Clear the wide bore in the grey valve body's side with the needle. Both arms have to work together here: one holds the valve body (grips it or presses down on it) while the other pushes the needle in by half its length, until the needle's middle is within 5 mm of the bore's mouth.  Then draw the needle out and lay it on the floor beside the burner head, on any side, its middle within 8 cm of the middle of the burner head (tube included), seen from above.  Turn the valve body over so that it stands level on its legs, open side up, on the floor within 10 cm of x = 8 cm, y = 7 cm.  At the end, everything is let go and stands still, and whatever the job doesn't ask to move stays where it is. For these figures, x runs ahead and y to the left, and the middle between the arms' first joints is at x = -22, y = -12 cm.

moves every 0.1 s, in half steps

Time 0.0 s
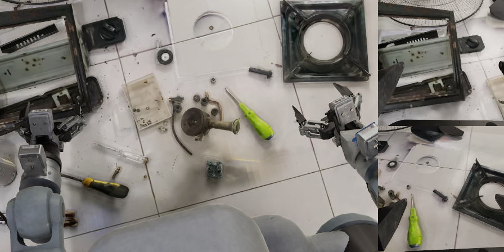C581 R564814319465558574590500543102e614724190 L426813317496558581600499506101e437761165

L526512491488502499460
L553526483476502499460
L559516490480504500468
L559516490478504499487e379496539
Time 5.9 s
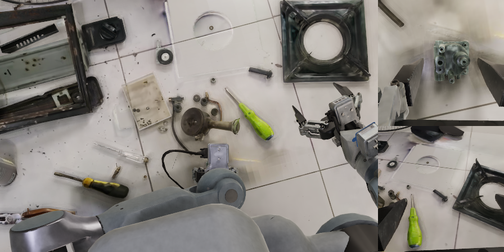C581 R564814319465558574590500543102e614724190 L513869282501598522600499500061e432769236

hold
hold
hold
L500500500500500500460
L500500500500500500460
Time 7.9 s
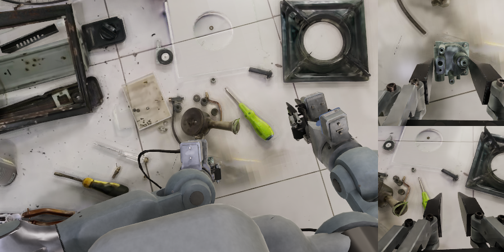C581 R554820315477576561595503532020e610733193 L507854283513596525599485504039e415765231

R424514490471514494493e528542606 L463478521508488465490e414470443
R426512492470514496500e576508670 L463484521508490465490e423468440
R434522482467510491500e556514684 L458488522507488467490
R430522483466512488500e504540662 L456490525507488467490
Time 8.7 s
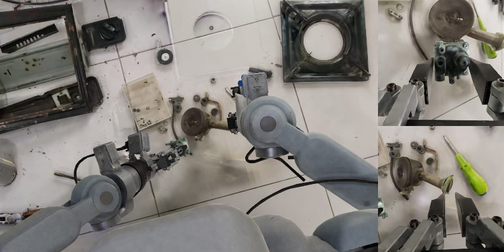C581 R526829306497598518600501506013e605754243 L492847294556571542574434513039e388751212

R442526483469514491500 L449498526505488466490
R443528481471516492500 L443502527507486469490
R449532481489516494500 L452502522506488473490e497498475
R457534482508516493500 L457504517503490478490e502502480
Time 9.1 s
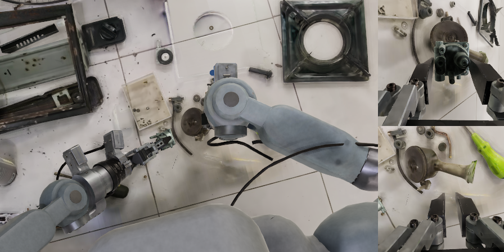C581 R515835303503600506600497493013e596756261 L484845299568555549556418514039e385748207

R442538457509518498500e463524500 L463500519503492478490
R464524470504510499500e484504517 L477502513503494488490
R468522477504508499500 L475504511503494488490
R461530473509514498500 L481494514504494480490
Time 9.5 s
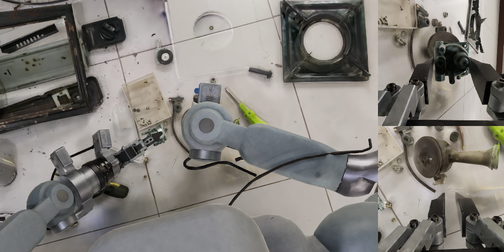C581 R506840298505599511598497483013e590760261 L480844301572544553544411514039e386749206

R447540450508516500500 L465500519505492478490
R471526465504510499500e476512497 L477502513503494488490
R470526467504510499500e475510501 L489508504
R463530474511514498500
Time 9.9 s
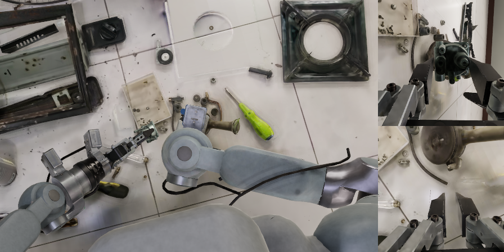C581 R498846291507598517596497473013e583764258 L476844303574539556538408514039e387750206

R453536453506514499500
R473528465502510498500
R479522475502508498500
R480522479505510497500
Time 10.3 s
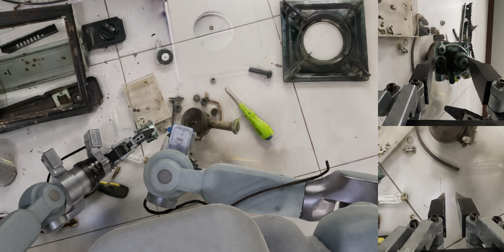C581 R492851286509598520594498465013e575768253 L476844303573539556538408514039e387750206

R477520473504508499500
R486518479502506498500
R489514483502506498500
R488510487e487502505
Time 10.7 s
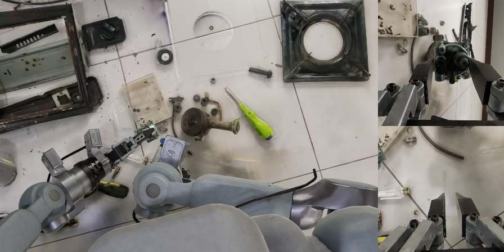C581 R489853283511597522592499461013e571770251 L476844303573538556538408514039e387750206

R491510486502502500500e490502508
R491508494502504498500
R489508494
R490508492502504500500
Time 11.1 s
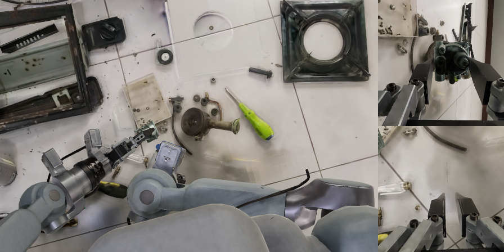C581 R487855280512597522591499459013e568771251 L476844303573538556538408514039e387750206

R497506495
R497504493
hold
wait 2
R502518509
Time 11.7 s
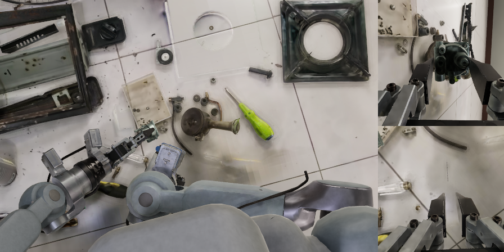C581 R486856280511597523591499458013e568771251 L476844303573538556538408514039e387750206

R506532518
R512532521
R510526519
R507524514
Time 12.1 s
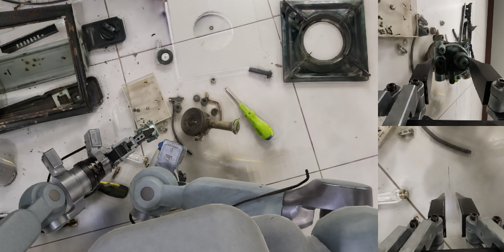C581 R487862283511597523591499458013e568771251 L476844303573538556538408514039e387750206

R506520510
R503514507
R501512504e496498518
R499514504e496498518
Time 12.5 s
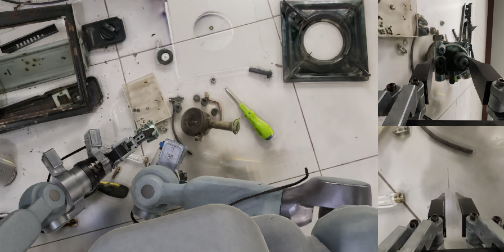C581 R487865283511597523591499458013e567771252 L476844303573538556538408514039e387750206

R503514507
R503516503
R500508502
hold
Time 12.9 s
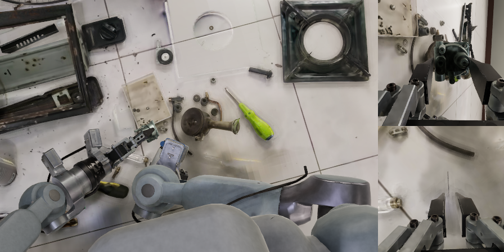C581 R488868284512597523591499458013e567771253 L476844303573538556538408514039e387750206

hold
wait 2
R500506502
R500512502
R502512502
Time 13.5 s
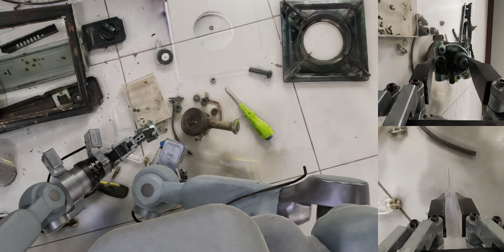C581 R488869284512597523591499458013e566771253 L476844303573538556538408514039e387750206

R502510500
R500510500
R500506500e496498511
Re497498512
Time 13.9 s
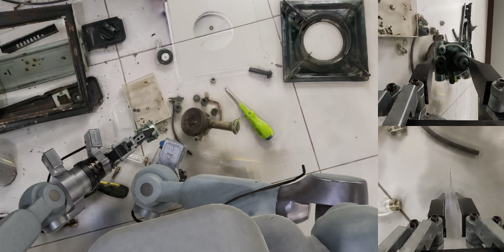C581 R487870284511597523590499457013e566771254 L476844303573538556538408514039e387750206

R504504499
R504504499
R504504499
R504504499
R504504499
R504504499
R504504499
R504504499
R504504499
R504504499
R504504499
R504504499500500498493
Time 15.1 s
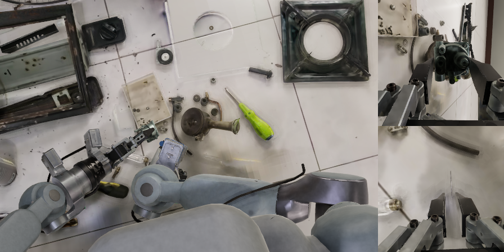C581 R487870284511597523591499458012e566770254 L476844303573538556538408514039e387750206

R504506499500500498493
R502504498
hold
R500494498
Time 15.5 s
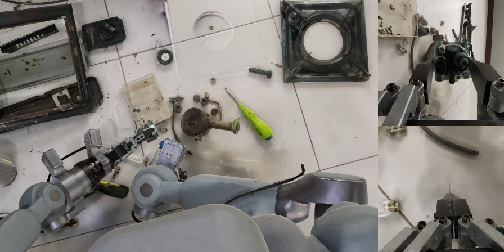C581 R488870284512597523591499458002e566770254 L476844303573538556538408514039e387750207

R502486498 L502500498500504500490
R500470498 L505500497500506500490
R498460500e512492521 L505500497502508500490
R491456502501496504500e517490524 L505500495502510500490
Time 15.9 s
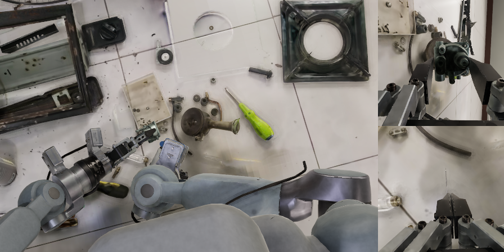C581 R488865284512597523591499458002e568770256 L477844303576538553538408512039e387750208

R491462502503490505500 L505500495502510502490
R494476499501492504500 L502500498502506502490
R495480497503488507500 L503500497500506500490
R494480499504484509500 L503502495500506500490
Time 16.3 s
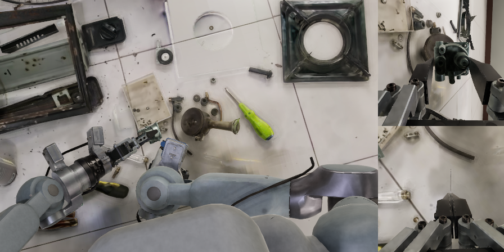C581 R487861284506597525594503465002e572768258 L478844302578538550539408509039e387750209

R493480494502482509500 L503502497502506502490
R491482494502484509500 L503500497502506502490
R493482494502484509500 L503500497
R493482494503484507500 L503500497500506500490
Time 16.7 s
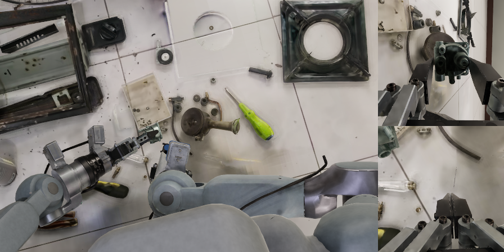C581 R486858283498596527597509476002e578766259 L479844302579538548540409507039e387750210

R493484496503488507500 L503500495500506500490
R494488501503494505500
R500494502
R498496500
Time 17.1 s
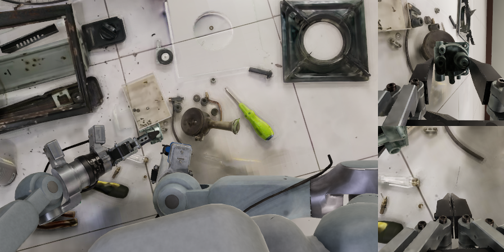C581 R486856282495596528597511480002e580765259 L479843302580538547540409507039e387750211

hold
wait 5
R505514505497512493511
R510528508495526487511
R508534510493532484507
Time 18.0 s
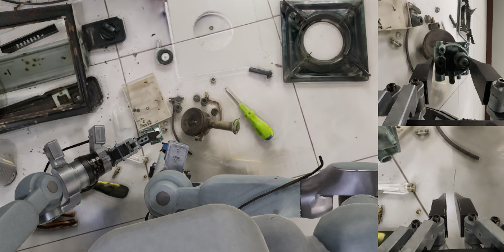C581 R487859283503596526595505469012e575767259 L479844301580538547540409507039e386750211

R512538511493532484500
R509524506496520491500
R507522504499508496500
R504524501
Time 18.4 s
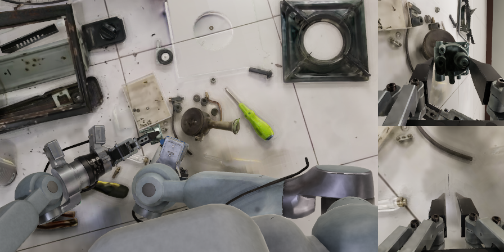C581 R488864285511596524591499458012e568769257 L479844301580538547540409507039e386750211

R500524500
R500520498
R500518498e494498511
R501516496e493498513
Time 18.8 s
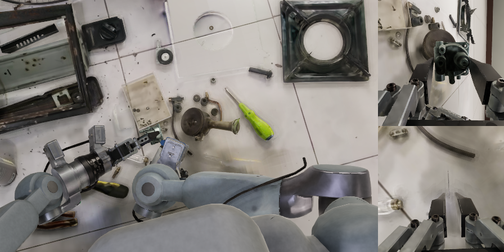C581 R488868284512597523591499458012e567769258 L479844301580538547540409507039e386750211

R502512502
R502512500
R500512500
R497508497
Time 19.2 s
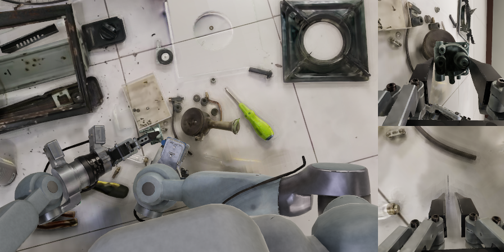C581 R488870285512596524591499458012e567769258 L479844301580538547540409507039e386750211

R497504497
R498504498
R500504498
R500504498
R498504498
R498504498
R500504498
R501502496
R501502496
R501502496
R501502496
R501502496
R501502496498500500494
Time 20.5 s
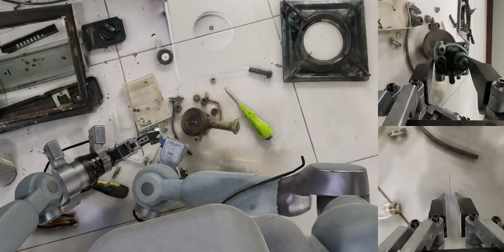C581 R488870285512597523591499458011e567769258 L479844301580538547540409507039e386750211

R501502496498500500494
hold
hold
hold
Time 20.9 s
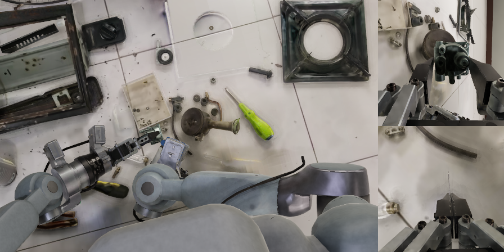C581 R488870285512597523591499458002e566769258 L479844301580538547540409507039e386750211

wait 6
R500504500
R500506500
R500504500
R502504500
R504496501
R504488499 L502500498500504500490
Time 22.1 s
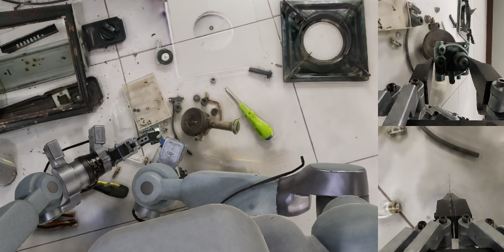C581 R488870285512597523590499457002e566769259 L479844301580538546540409506039e386750211

R502470498 L504500499502506500490
R500462500e508492520 L504500501502506500490
R497472505e505492524 L506500499
R497476505503496503500 L504498499500504498490
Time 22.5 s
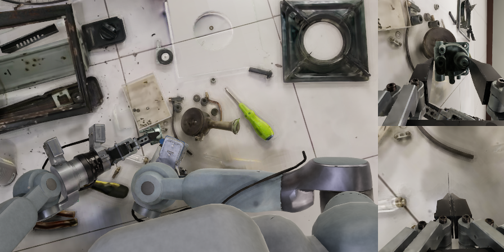C581 R488864284511597523591499458002e568768261 L479844301581538544540409504039e386750212

R498476500503492503500 L507498497500506498490
R497478497503492505500 L506500499
R496484499501494504500 L504500501
R496486499503492505500 L502500498500504498490
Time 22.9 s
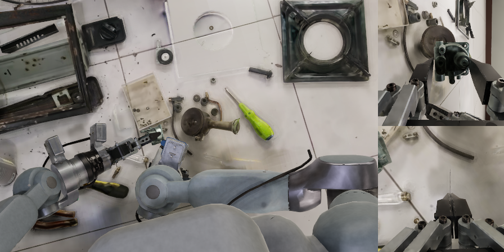C581 R487861284507597525593502462002e571767262 L480844301583537542540408503039e387750213

R494486499503490507500 L502500498500506500490
R495486497503488507500e521488517
R495486497503488507500e521488517 L502500498502504500490
R496486499503490505500 L503500497
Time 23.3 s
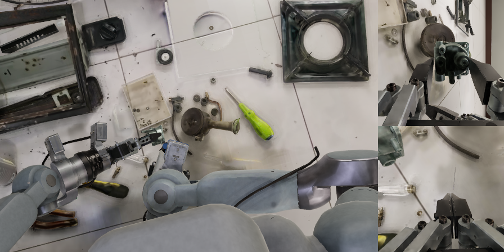C581 R486859283501596526595507470002e575765264 L480844300584538540540408502039e387750214

R498492502503496503500
R500496502
hold
hold
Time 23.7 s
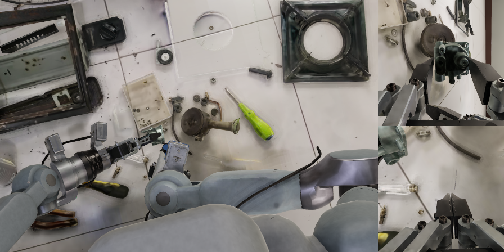C581 R486858283500596528595508471002e576765264 L480844301584537540540408501039e387750214

hold
hold
R500500500500500500496
hold
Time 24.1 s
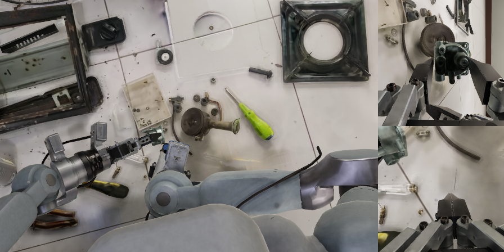C581 R486858283500596528595508471000e576765264 L480844301584537540540408501039e387750214

hold
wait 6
R500500500500500500514
R500500500500500500506
hold
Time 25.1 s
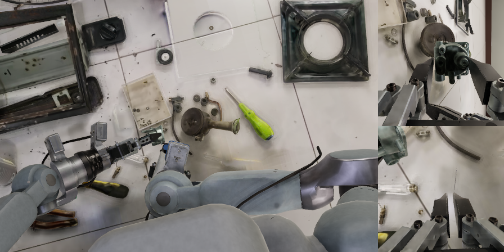C581 R486858283500596528595508471006e576765264 L480844300584537540540408501039e387750214

hold
hold
hold
hold
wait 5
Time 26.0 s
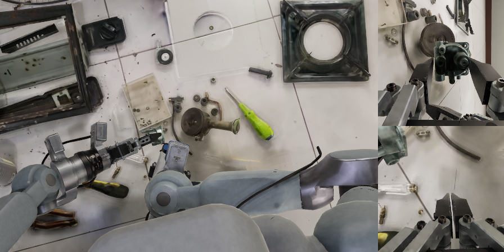C581 R486858283500596528595508471003e576765264 L480844300584537540540408501039e387750214

R500500500500500500496
hold
hold
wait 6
R503512503506510493514
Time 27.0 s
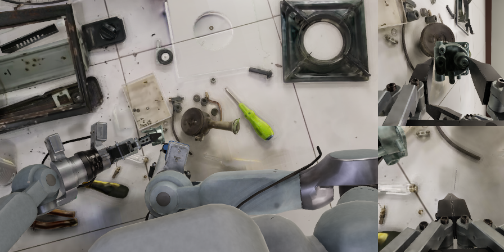C581 R486858284501596529595508469001e574765264 L480844300584537540540408501039e387750214

R509524506512520484512
R510532500511520480510
R512536501511520480500
R510534500506512489500
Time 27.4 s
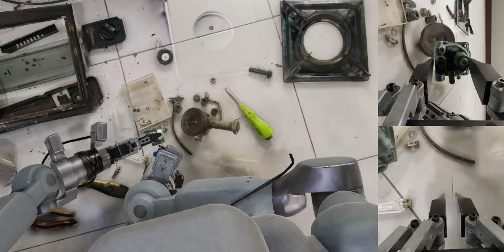C581 R487863285516592535590501457012e564769261 L480844300584537540540408501039e387750214

R509530496
R510524500e499508475
R504514501e499508475
R503512497
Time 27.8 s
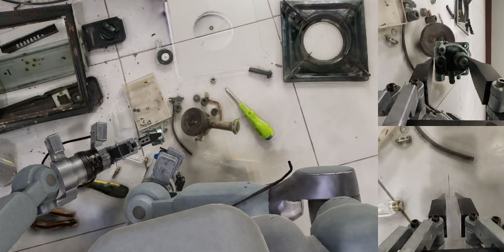C581 R488867285517592535590500457012e563770258 L480844300584537540540408501039e387750214

R502514500
R502514500
R502514498
R500512498
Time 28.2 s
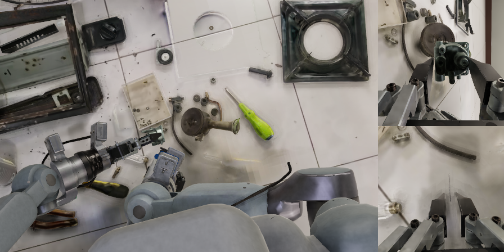C581 R488870285517592535590500457012e562771257 L480844300584537540540408501039e387750214

R500508498
R500504498
R504504499
R504504499
R505504497e500502490
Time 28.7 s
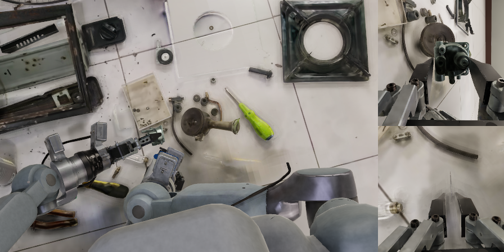C581 R487870285517592536590500457012e562771257 L480844300584537540540408501039e387750214

R505504497e500502490
R503504497
R503504497
R505504497
R505504497
R505504497
R505504497
R505504497
R505504497498500498495
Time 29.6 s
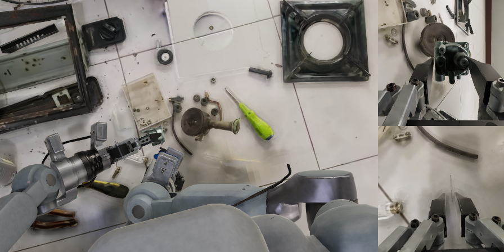C581 R487870285517592535590500456011e562771256 L480844300584537540540408501039e387750214

R505504497498500498495
R502504498
hold
hold
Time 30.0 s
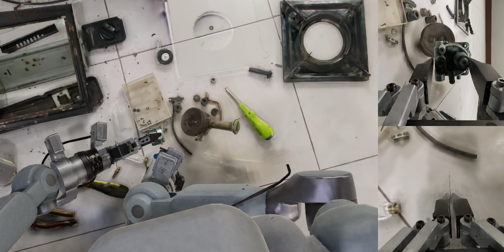C581 R488870285518592535590499456005e561771256 L480844300584537540540408501039e387750214

hold
hold
R502502498500500500496
hold
hold
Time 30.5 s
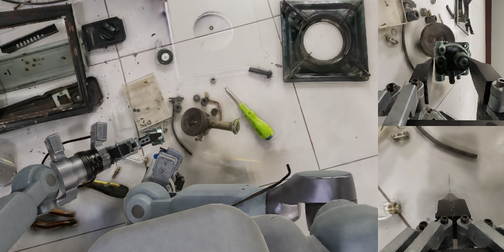C581 R488870285517592535590500456001e562771256 L480844300584537540540408501039e387750214

hold
hold
R502502500500500500509
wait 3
R502496498
R502490498
R500476500
R495464503
R493474505
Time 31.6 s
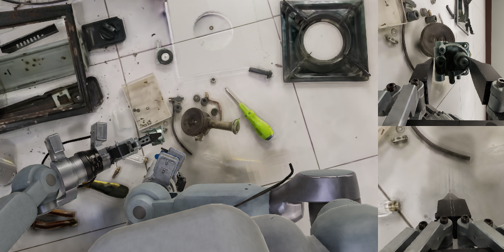C581 R489867284518592535590499456001e563771256 L480844300584537540540408501039e387750214

R493488505
R497496503
R497496503
R497496503
R497498503
